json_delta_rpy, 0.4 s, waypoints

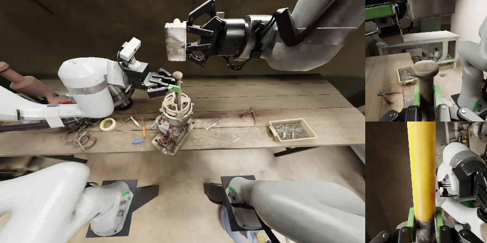R 393 -11 571, 4 100 0, -14 1 -99, 28. L 351 -10 448, -25 -97 -3, -97 25 0, 19. Camera 68 -19 697, 49 -1 -87, -3 -100 0

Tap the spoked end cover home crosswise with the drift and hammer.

{"right": {"position": {"x": 0.0, "y": 0.0, "z": 0.4}, "grip": 0.00}, "left": {"position": {"x": -1.8, "y": -0.2, "z": -15.0}, "rotation": {"roll": 0.3, "pitch": -0.1, "yaw": -0.1}, "grip": 0.00}}
